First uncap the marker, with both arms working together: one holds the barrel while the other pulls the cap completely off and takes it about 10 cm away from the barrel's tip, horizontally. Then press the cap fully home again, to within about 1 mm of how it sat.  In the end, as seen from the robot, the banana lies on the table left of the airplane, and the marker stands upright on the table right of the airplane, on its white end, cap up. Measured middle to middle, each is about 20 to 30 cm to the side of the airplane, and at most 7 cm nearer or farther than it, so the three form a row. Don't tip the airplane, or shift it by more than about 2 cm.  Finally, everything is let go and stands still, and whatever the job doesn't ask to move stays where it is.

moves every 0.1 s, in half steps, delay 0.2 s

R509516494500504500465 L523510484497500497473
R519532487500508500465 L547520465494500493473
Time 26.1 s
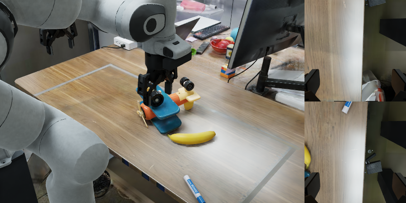C533 R505631452501600499432500426085e425546364 L414631537501600498432499427085e334546451

R528546479500512502466 L570528449491500490474
R526548479500512502482 L562532453492498492489
R527556477499512502500 L566540450490498492500
R530560478499512502500 L570544449487496491500
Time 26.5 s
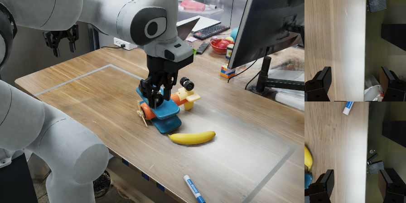C533 R507634450501600501430501429050e425546365 L421631532504600497431501428058e334545452

R533566477497514503500 L577548444485496489500
R530558480496512501500 L562542453488496493500
R531558478496512501500 L562542453488496493500
R533560477496512501500 L568542450488496493500
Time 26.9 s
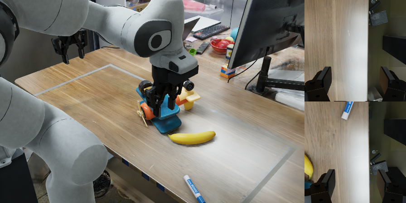C533 R510640448500600502426502433050e426545367 L430635525509599492430501428058e335544455

R534564473496514501500 L577544444487496491500
R529556476496512501500 L562540451488496493500
R529560476497512503500 L562542451488496493500
R531562476497514503500 L565544448488496493500
